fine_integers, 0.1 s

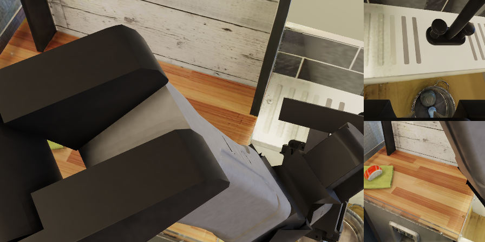R 277 -265 -23, 58 -29 -76, -15 -96 26, 30. Camera 15 -171 596, 48 16 -86, 32 -95 0
27722,-26508,-2267,27032,-842,8954,2952

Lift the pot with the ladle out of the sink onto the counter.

26451,-24791,-2676,27778,-330,8465,2831
